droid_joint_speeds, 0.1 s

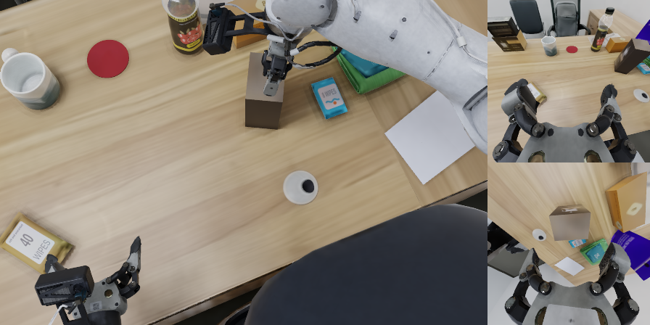R joints 0 -63 11 -65 -10 -21 87, 537 -158 220, 7 11 -99, 85 -52 0, 120. L joints 126 -80 -92 -136 78 -4 -15, 356 228 217, 95 -18 -25, -17 -98 3, 120. Camera 180 49 1039, 25 -10 -96, -39 -92 0

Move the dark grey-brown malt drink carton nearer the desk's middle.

[0.26, -0.23, -0.49, 0.37, 0.26, -0.24, -0.11, 0.00, 0.00, 0.00, 0.00, 0.00, 0.00, 0.00, 0.00, 0.00]
